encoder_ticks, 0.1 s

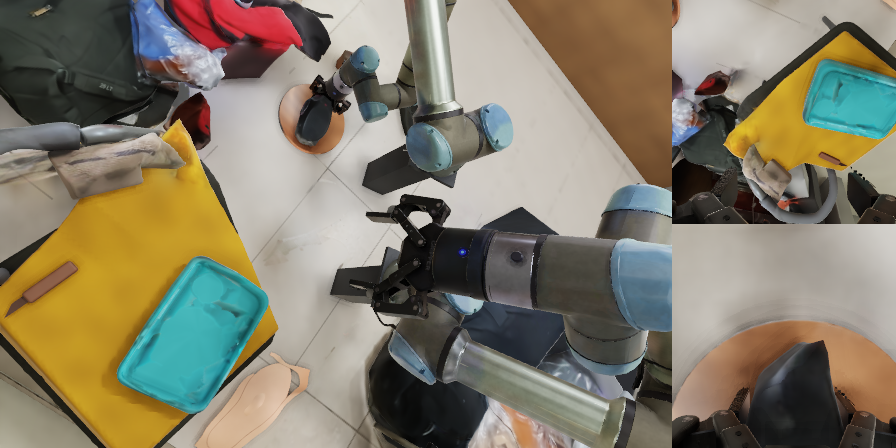R joints 38 -15 138 -213 -90 -126, 287 -349 33, -1 0 -100, -96 27 1, 70. L joints 73 -127 111 -103 -82 -15, 367 266 776, 49 0 -87, -2 100 -1, 88. Camera 603 389 1247, -36 -27 -89, -86 -28 43
2478,1872,3618,-375,1024,617,70,2882,598,3314,882,1110,1873,88

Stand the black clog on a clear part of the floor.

2479,1809,3660,-354,1025,614,30,2882,598,3314,882,1110,1873,88
